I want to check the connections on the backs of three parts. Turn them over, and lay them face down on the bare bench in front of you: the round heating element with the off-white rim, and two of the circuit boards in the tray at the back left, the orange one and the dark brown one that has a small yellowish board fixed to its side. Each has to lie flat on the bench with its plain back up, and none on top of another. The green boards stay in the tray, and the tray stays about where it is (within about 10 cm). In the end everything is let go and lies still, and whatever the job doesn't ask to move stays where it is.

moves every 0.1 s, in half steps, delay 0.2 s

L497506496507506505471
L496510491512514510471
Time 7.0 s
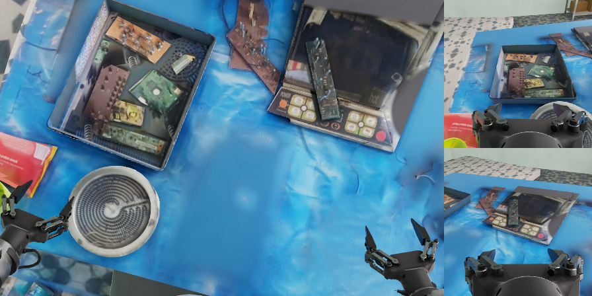C576 R575812291487558580599502515090e595713157 L413814310530559575593500463090e387734174

L493528477515520513480
L490534471520522516495
L487544466520524516500
L485544466520524516500
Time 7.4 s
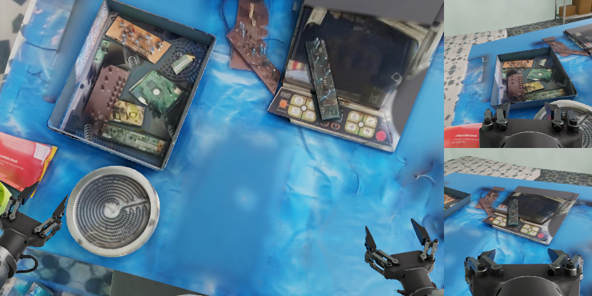C576 R575812291487558580599502515090e595713157 L413814310533554577589509455062e386732174

L483544469520524518500
L486542470522524518500
L488540472522524516500
L486542472522522516500
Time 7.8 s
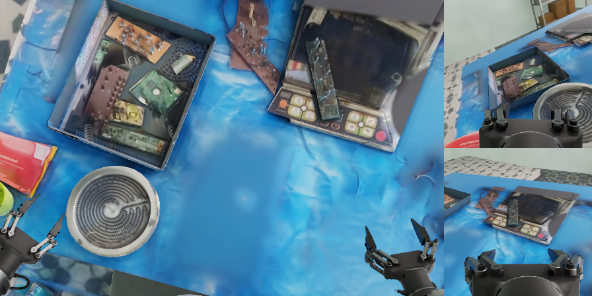C576 R575812291487558580599502515090e595713157 L411822303542544579575531442062e384732175

L487542476522522518500
L489544476522522518500
L489542478522524516500e448500554
L489542478522522516500e382462602
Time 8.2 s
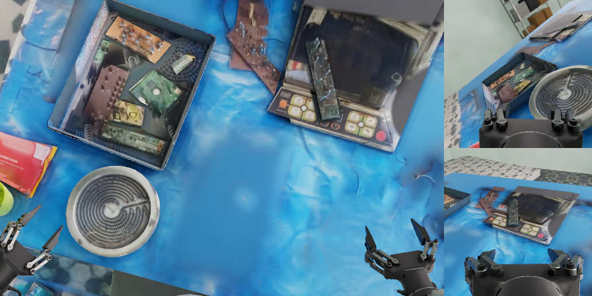C576 R575812291487558580599502515090e595713157 L409829298551536578559551437062e382735180

L492542473520526518500
L503548465518530519500
L501544473520528518500e469512578
L496538482522526518500
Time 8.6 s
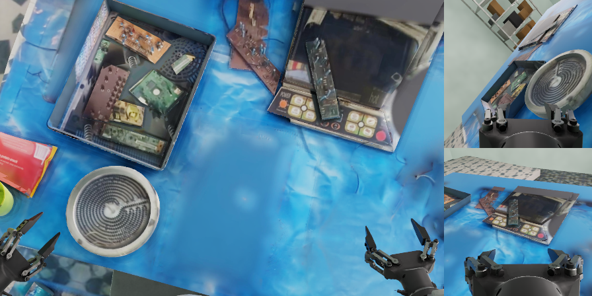C576 R575812291487558580599502515090e595713157 L408835294560529574542568440062e369733195

L497534486520524518500
L494532491522522518500e500526549
L497528495524522517500e496522560
L498528492520524518500
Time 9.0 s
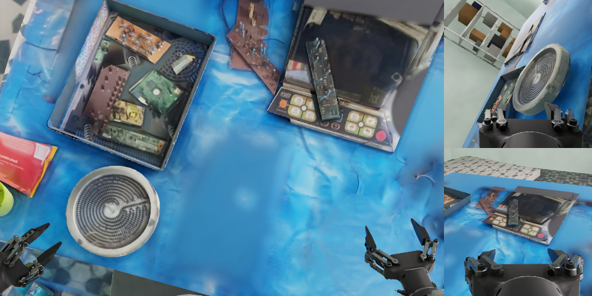C576 R575812291487558580599502515090e595713157 L408841291570526567521582446062e366737206

L499518496510514510500
L498514500512514510500
L504514497517520513500e502514540
L500512502515514511500e498508537
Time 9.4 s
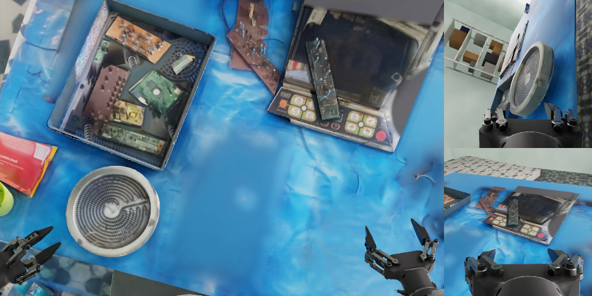C576 R575812291487558580599502515090e595713157 L408845290576525560506589456062e366741215

L500512500515516513500
L505514495520522516500
L503510504524524517500
L501510504524524517500
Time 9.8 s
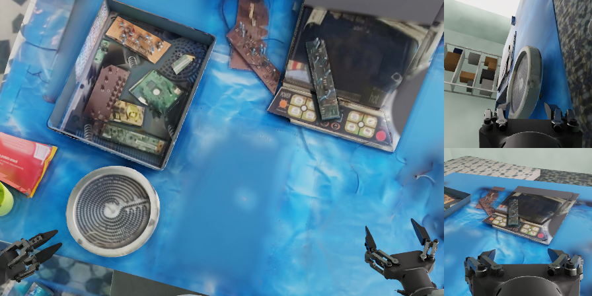C576 R575812291487558580599502515090e595713157 L409848289581525553492594467062e367743221

L500508502519522514500
L500506502517518511500
L498502502509508506500
hold
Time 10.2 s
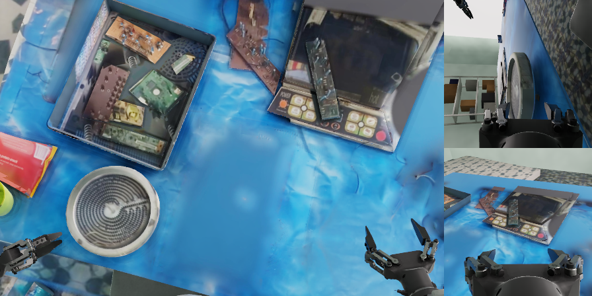C576 R575812291487558580599502515090e595713157 L410849289586527543478596485062e368745226

hold
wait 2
L507504505
L517506511
L537508523
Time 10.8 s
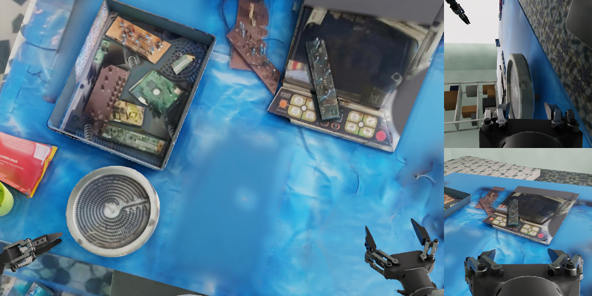C576 R575812291487558580599502515090e595713157 L409849290587527542476596488062e368745227

L550508533
L558504535
L556504535
L549500529
